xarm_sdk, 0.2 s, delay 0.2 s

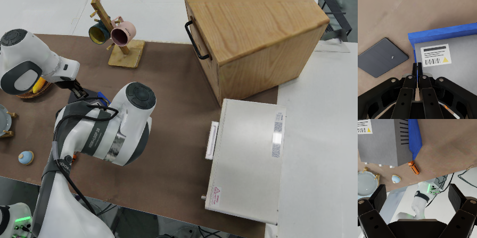R 390 -158 243, -14 62 -77, -70 -61 -36, 87. L 564 34 167, -1 0 -100, -68 -73 1, 4. Camera 254 -572 924, 31 24 -92, 20 -96 -18
right.set_servo_cartesian([389.6, -157.6, 243.3, -154.7, 31.7, -35.1])
right.set_gripper_position(849)
left.set_servo_cartesian([563.6, 33.7, 167.2, 179.6, 0.2, -43.0])
left.set_gripper_position(40)

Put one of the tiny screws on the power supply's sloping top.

right.set_servo_cartesian([389.7, -157.7, 243.2, -154.8, 31.6, -35.2])
right.set_gripper_position(850)
left.set_servo_cartesian([546.3, -13.4, 153.7, 180.0, 0.1, -34.7])
left.set_gripper_position(1)
